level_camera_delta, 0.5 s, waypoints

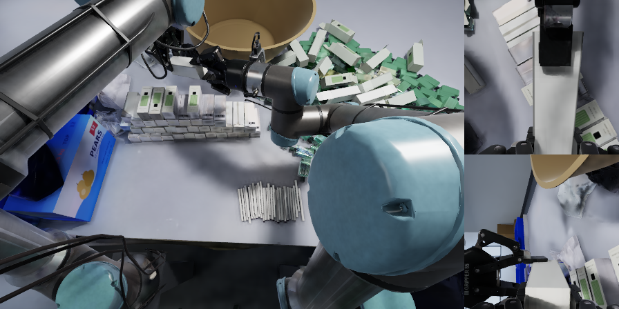R -102 456 477, -84 27 47, 23 96 -13, 44. L -181 471 519, 0 100 0, -48 0 -88, 37. Camera 750, -2 91 42, 100 2 0

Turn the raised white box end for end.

R500500500500500500457 L500500500500500500540
